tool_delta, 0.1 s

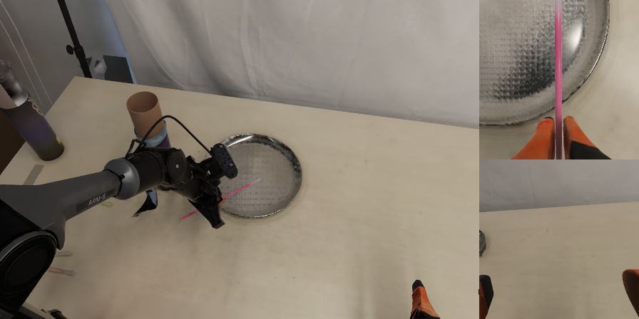R 332 540 138, 13 25 96, 99 5 -15, 100. L -49 633 365, 35 91 24, 43 7 -90, 3. Camera 725, 0 80 60, 100 0 0

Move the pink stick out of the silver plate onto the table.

R500500500 L433497487508501479497
